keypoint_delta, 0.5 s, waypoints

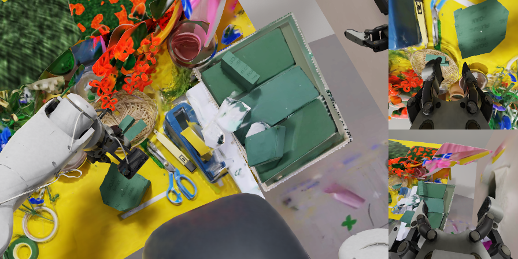R 355 898 416, -48 55 68, 81 -3 59, 121. L -197 1162 175, 23 97 -9, -64 8 -76, 43. Camera 1281, 0 98 19, 100 0 0

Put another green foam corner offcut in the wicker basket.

R500500501500500498498501500 L533508472423503545469513495
